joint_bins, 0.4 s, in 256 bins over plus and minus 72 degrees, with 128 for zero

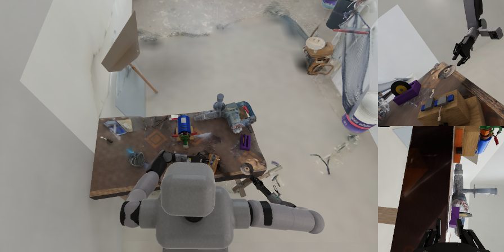R joints -6 61 -66 -55 -48 -14 -76, 277 -363 5, 80 58 -12, 10 6 99, 27. L joints -24 12 42 -49 7 -50 -49, 383 -87 38, 0 -97 -22, -84 12 -53, 0. Camera -120 -3 1292, 52 3 -85, 1 -100 -3

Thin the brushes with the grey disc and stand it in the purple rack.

126 125 137 126 123 127 134 60 128 128 128 128 128 128 128 0
